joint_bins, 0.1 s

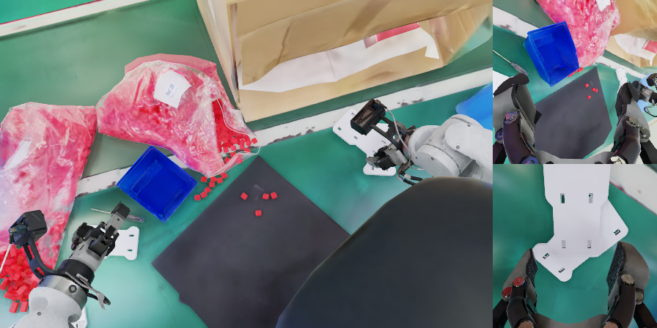R joints -135 -42 110 -126 -48 14 54, 240 -401 46, 38 -6 -92, 7 -99 9, 84. L joints 73 -82 -93 -102 31 0 -78, 467 129 204, 45 -72 -53, -23 -67 71, 90. Camera 201 43 1024, 21 -19 -96, -67 -74 0

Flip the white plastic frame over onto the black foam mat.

130 128 126 130 128 128 127 181 128 128 128 128 128 128 128 190
